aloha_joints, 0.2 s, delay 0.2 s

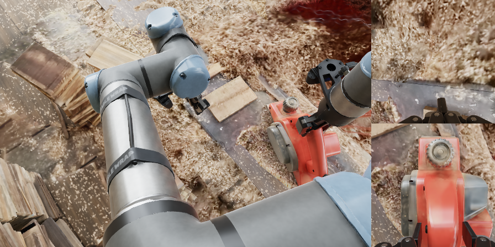R joints -46 -89 -117 -64 90 34, 416 -60 134, 0 0 -100, 17 -99 0, 53. L joints -75 -109 -102 -76 79 -106, 523 218 66, -23 -25 -94, 82 48 -32, 0. Camera 194 281 811, 37 -3 -93, -9 -100 0
[-1.308, -1.903, -1.783, -1.320, 1.386, -1.842, 0.00, -0.807, -1.552, -2.038, -1.119, 1.570, 0.585, 0.60]

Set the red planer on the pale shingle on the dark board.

[-1.308, -1.903, -1.783, -1.320, 1.386, -1.842, 0.00, -0.809, -1.561, -2.044, -1.107, 1.572, 0.583, 0.55]
